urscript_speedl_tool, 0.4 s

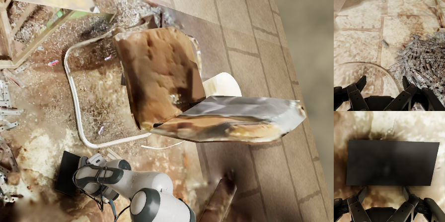R 775 1375 256, 0 100 0, 10 0 100, 89. L -297 973 -88, -19 87 45, 93 2 37, 89. Camera 1376, 65 67 37, 71 -70 0

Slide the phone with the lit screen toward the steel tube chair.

speedl(in_tool([0.045, -0.013, -0.001, 0.01, 0.00, 0.28]), a=5) # right
rq_move(0) # right
speedl(in_tool([0.000, 0.000, 0.000, 0.00, 0.00, 0.00]), a=5) # left
rq_move(0) # left
